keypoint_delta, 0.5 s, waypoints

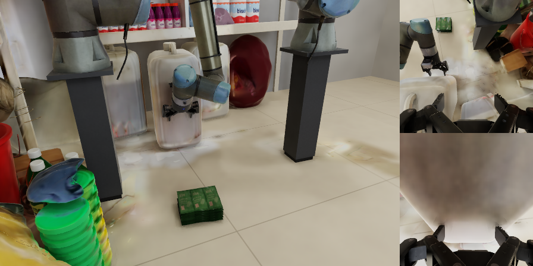R -100 419 1083, -14 73 67, 97 -2 22, 88. L -288 14 1090, 3 99 -16, -98 0 -18, 88. Camera 576, -1 42 91, 100 3 0

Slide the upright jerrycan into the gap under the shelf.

R495475527497497502497499503 L500500500500500500500500500
